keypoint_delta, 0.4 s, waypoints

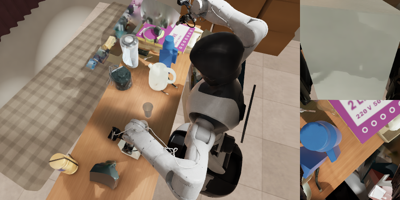R 231 778 1081, -27 80 53, 89 -1 46, 119. L -114 1015 300, -16 99 7, 40 0 92, 98. Camera 1165, 0 86 51, 100 0 0

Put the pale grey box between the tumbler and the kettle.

R500500500496500498504500502 L496485504491500474509500526
